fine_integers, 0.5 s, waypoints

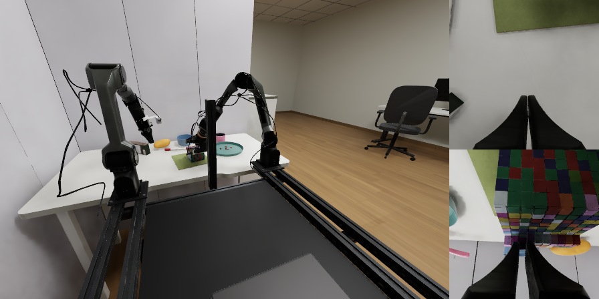R 294 -25 84, 71 8 -70, -12 99 0, 6. L 313 219 135, 0 -25 -97, -100 -6 2, 0. Camera -613 165 442, 85 -34 -39, -37 -93 0
29385,-2538,8411,-1450,23430,561,624,31281,21880,13482,21411,-20202,2541,0

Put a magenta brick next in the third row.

29385,-2538,8411,-1452,23414,407,2124,31266,21911,13538,21320,-20176,2511,0
